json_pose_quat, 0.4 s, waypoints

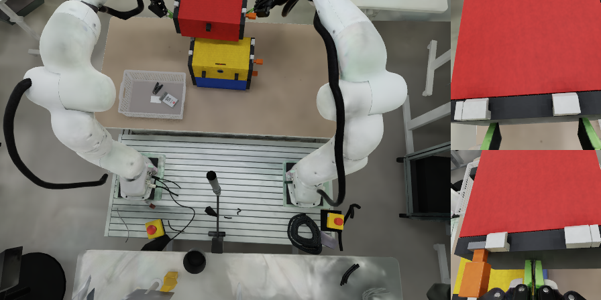R 565 -90 293, -13 76 -64, 96 -5 -26, 1. L 582 202 291, -4 -65 -76, -100 7 0, 77. Camera -173 -29 1164, 22 1 -98, 4 -100 0
{"right": {"position": [0.565, -0.090, 0.293], "rotation": [0.369, -0.694, -0.580, -0.214], "gripper": 0.001}, "left": {"position": [0.582, 0.202, 0.291], "rotation": [0.253, 0.641, -0.685, 0.238], "gripper": 0.077}}

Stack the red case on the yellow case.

{"right": {"position": [0.519, -0.087, 0.302], "rotation": [0.374, -0.691, -0.577, -0.222], "gripper": 0.000}, "left": {"position": [0.532, 0.170, 0.299], "rotation": [0.262, 0.637, -0.681, 0.248]}}
